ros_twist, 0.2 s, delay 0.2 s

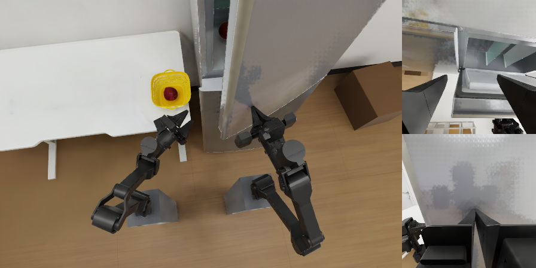R 210 -189 508, 96 27 -2, 27 -96 0, 0. L 287 13 324, 61 -79 9, 6 16 98, 84. Camera -85 14 1224, 32 -4 -95, -13 -99 0

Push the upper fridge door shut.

right_twist: {linear: {x: 0.063, y: 0.015, z: -0.008}, angular: {x: -0.01, y: 0.00, z: -0.01}}
right_gripper: {position: 0.000}
left_twist: {linear: {x: 0.000, y: 0.000, z: 0.000}, angular: {x: 0.00, y: 0.00, z: 0.00}}
left_gripper: {position: 0.084}
